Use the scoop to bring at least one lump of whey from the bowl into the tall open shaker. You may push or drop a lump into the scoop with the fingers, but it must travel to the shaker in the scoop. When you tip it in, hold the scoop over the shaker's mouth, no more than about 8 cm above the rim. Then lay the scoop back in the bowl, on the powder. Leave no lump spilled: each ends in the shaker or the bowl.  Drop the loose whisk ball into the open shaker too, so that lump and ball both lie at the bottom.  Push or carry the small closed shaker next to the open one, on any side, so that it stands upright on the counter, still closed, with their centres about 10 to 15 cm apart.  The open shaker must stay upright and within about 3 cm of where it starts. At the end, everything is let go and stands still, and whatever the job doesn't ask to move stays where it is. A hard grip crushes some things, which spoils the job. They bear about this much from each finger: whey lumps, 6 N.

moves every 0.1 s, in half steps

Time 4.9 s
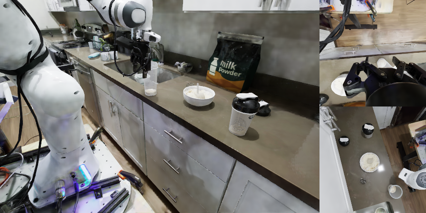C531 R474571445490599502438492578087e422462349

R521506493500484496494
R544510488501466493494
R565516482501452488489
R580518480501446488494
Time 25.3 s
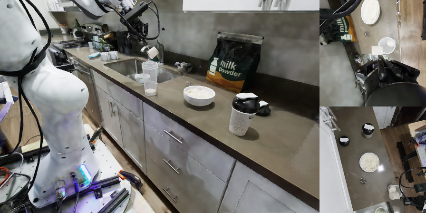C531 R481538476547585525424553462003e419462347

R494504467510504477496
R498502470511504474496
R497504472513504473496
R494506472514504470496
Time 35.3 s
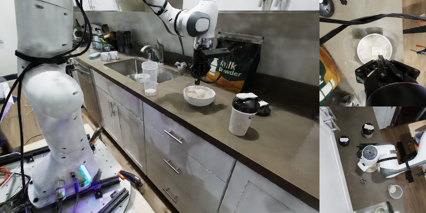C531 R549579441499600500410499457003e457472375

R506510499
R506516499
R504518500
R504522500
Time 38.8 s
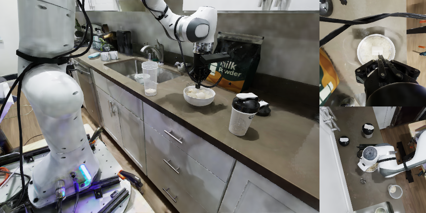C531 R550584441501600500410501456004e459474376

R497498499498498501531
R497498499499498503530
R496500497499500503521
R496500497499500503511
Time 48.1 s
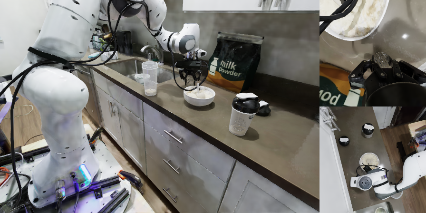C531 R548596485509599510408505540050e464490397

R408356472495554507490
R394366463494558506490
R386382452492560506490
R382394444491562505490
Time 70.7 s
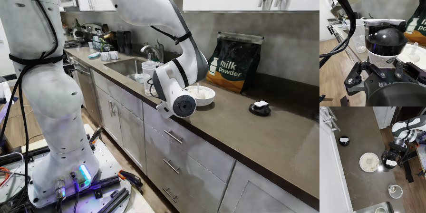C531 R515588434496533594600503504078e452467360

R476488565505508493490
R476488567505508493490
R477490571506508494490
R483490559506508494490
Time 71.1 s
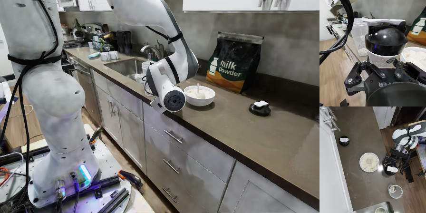C531 R509589444496533594600502504078e450466362

R490494550506508494490
R499500541506508494490
R504504537504508495490
R505506531504508495490
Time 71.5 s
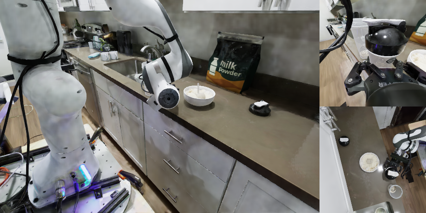C531 R505590450496533594600502503078e450467364

R512512523504508495490
R517514516503506494490
R522516511503506494490
R523514510504506495490
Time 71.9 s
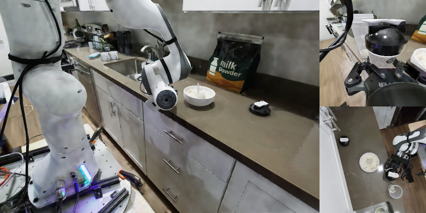C531 R504593450496534594600502503078e451467366

R525514514506508494490
R526510516506506494490
R526504516507506496490
R525504514507506496490
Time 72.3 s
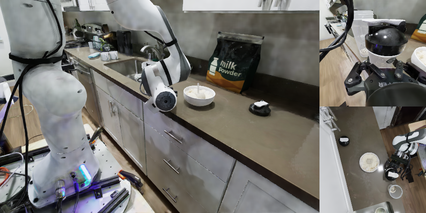C531 R504594450497534594600502503078e451468367

R525504514507506496490
R525504514507506496490
R524504512507506496490
R524504512504506495490
R522504511504504495490
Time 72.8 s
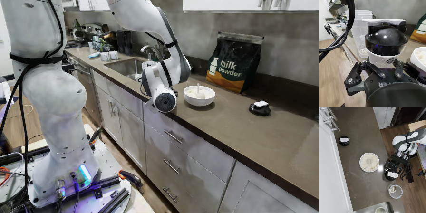C531 R505594451498532595600501502078e452468368

R518504509
R518504509
R517504507
R517504507
R517504507
R517504507
R517504507
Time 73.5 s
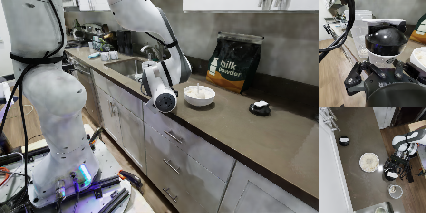C531 R506594451499532595600501501078e452468369

R514504506
R509504504
R505504502
R502504499
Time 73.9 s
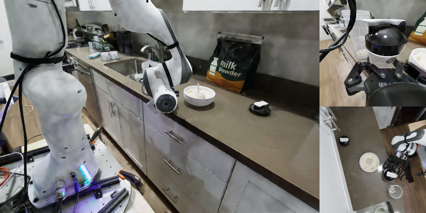C531 R507594452500531595600500500078e453469370

R501504497
R501504497
R501504497
R501504497
R501504497
R501504497
R501504497
R501504497
R501504497
R501504497498500501514
R501504497498500501510
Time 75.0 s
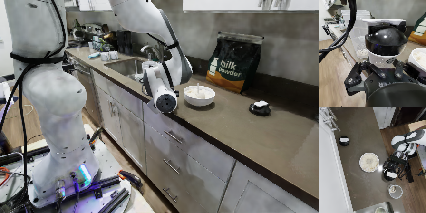C531 R507594452500531595600500500078e453469370

R501504497498500501510
R499500498498500501505
R501488502
R503480505
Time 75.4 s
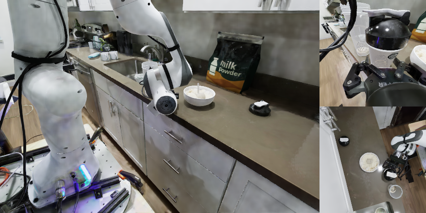C531 R507597451500532595600500501087e455470371

R502478504
R502478504
R502480504
R502480504
R502480504
R493480483
R485480463
R485478438
R480474424
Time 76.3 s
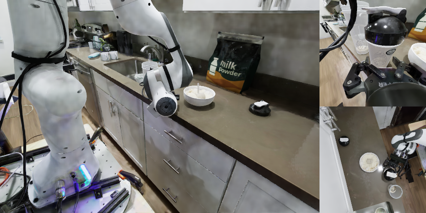C531 R508599447501534594600500500087e455470370

R480466424
R482438423507498501500
R481414422510498502500
R479416443510498502500
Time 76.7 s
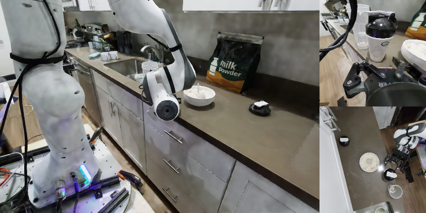C531 R509596436501535594600498500087e453468364

R477426465511498503500
R472446485510498506500
R471462497506498508500
R474472498505498509500
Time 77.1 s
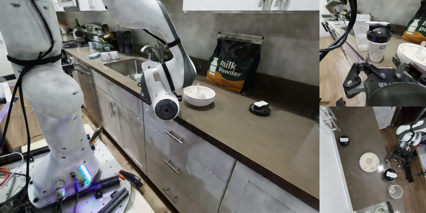C531 R509592433502533594600496499087e450466359

R477474499505498509500
R477474499505498509500
R477474499505498509500
R477474499505498509500
R478474498504498507500
R479474500504498507500
R481474499506498506500
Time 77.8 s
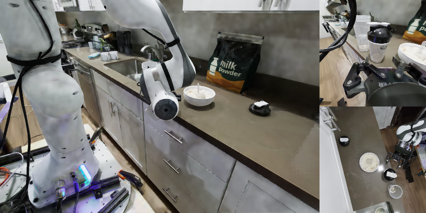C531 R508591433501533595600498499087e449465358

R484478499505498504500
R486480499503498505500
R486482499503498505500
R486482499503498505500
R486482499503498505500
R487482498503498505500
R487482498
R487482498
R488482499
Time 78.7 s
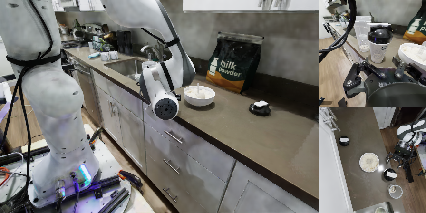C531 R507591433501533595600498500087e449465358

R488480499
R490482498
R490484498
R492488497
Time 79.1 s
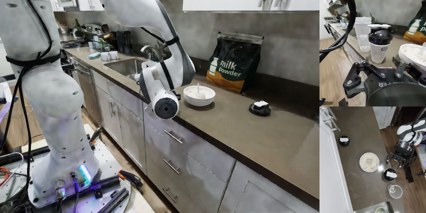C531 R507590434500532595600499500087e448465357

R492488497
R492490497
R492490497
R492490497
R494490497
R494488497
R494490497
R495490498
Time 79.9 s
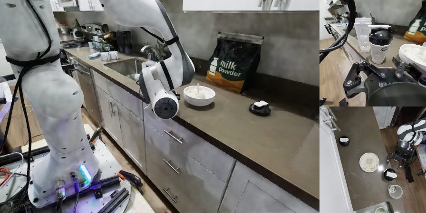C531 R506589434500532595600500500087e448465357

R495492498
R495492498
R496492497
R496492497
R496492497
R496492497
R495492498
R497492499
R497494499
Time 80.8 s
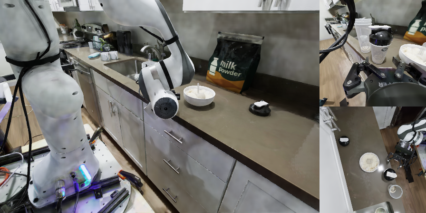C531 R506589433500532595600500500087e447465356

R497496499
hold
hold
hold
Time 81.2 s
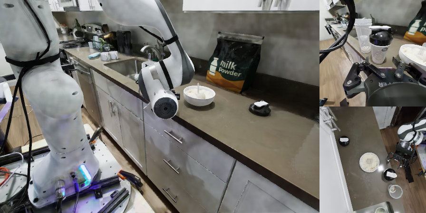C531 R506589433500532595600500500087e447464356

hold
hold
hold
hold
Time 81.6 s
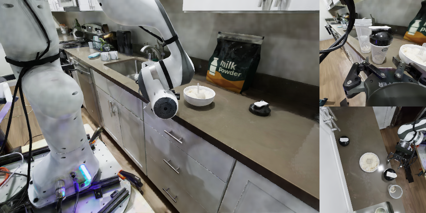C531 R506588433500532595600500500087e447464355

hold
hold
hold
hold
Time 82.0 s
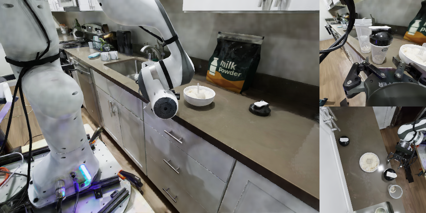C531 R506588433500532595600500500087e447464355

done
